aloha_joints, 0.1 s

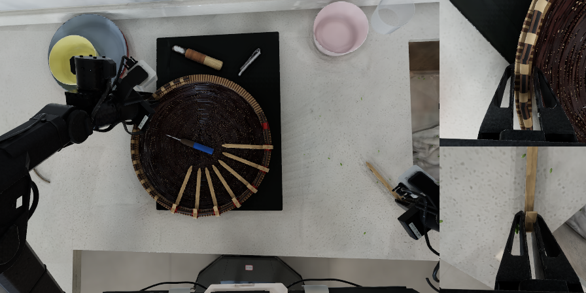R joints -18 91 -15 -12 17 -48, 194 -348 35, 16 16 -97, 56 -82 -4, 7. L joints -13 119 -81 11 -11 34, 455 185 47, 31 -35 -88, -74 -67 0, 14. Camera 297 -26 706, 6 9 -99, -6 -99 -10
[-0.223, 2.069, -1.422, 0.191, -0.195, 0.589, 0.14, -0.308, 1.588, -0.265, -0.207, 0.305, -0.835, 0.07]

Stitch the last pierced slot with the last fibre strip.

[-0.232, 2.069, -1.419, 0.193, -0.193, 0.592, 0.00, -0.212, 1.524, -0.429, -0.042, 0.287, -0.892, 0.00]
